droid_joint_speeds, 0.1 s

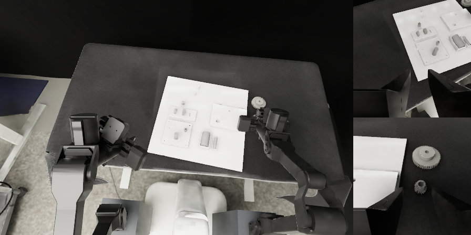R joints -1 94 43 11 1 1, 423 -262 55, 76 -3 -65, -4 -100 0, 36. L joints 5 52 63 -62 22 25, 234 206 237, 61 -32 -73, -46 -89 0, 22. Camera 19 55 854, 43 2 -90, 8 -100 2

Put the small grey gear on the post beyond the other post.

[-0.03, 0.04, 0.05, -0.02, 0.01, 0.00, 0.58, 0.00, 0.00, 0.00, 0.00, 0.00, 0.00, 0.75]
